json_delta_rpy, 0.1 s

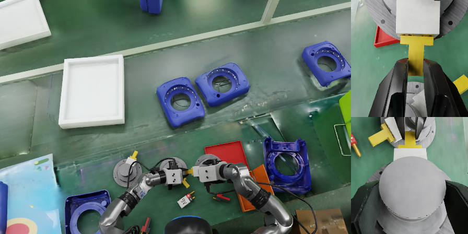R 292 -90 138, 24 52 -82, 95 7 32, 52. L 306 -19 86, 23 -85 -47, -94 -6 -34, 13. Camera 47 34 1167, 42 -2 -91, -6 -100 0

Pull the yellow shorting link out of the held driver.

{"right": {"position": {"x": 0.8, "y": -1.1, "z": -0.1}, "grip": 0.13}, "left": {"position": {"x": 1.0, "y": 2.8, "z": -2.3}, "rotation": {"roll": 0.5, "pitch": 0.2, "yaw": 0.3}, "grip": 0.00}}
